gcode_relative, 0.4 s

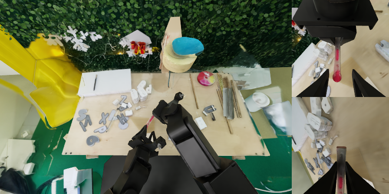R 438 -23 106, 41 38 -83, -45 -70 -55, 14. L 353 15 115, 88 -26 -41, -46 -70 -55, 42. Base. Camera 216 20 656, 48 1 -88, -1 -100 -1

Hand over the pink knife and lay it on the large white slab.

T1 G91 G1 X0.0 Y0.0 Z0.0 A0.0 B0.0 C0.0 S6.6
T2 G91 G1 X23.6 Y-2.6 Z-17.3 A0.4 B-0.2 C0.3 S42.9
